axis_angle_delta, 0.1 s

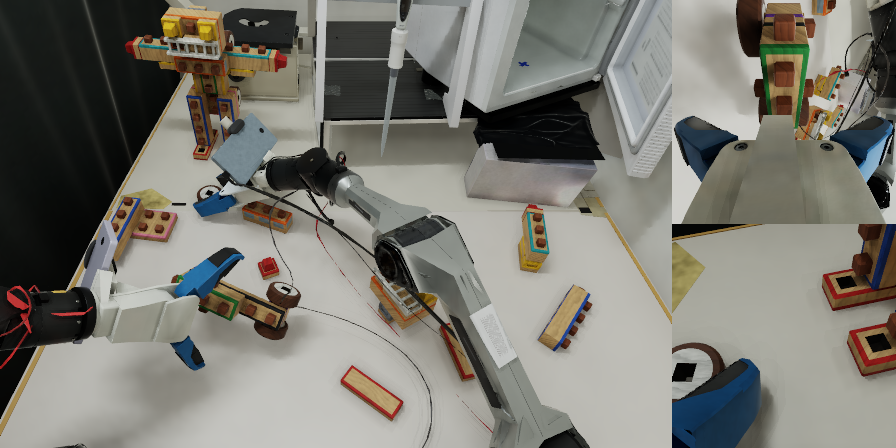R 544 190 23, 34 79 -50, 92 -40 0, 75. L 219 106 119, 47 -64 -61, 53 -34 78, 29. Camera -136 -16 705, 66 -5 -75, -3 -100 5

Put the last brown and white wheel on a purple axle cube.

right position: 0.1 0.0 0.1; rotation: -0.35 -0.66 -0.67 0.3; gripper: 7.6
left position: 0.0 0.0 0.0; gripper: 0.0
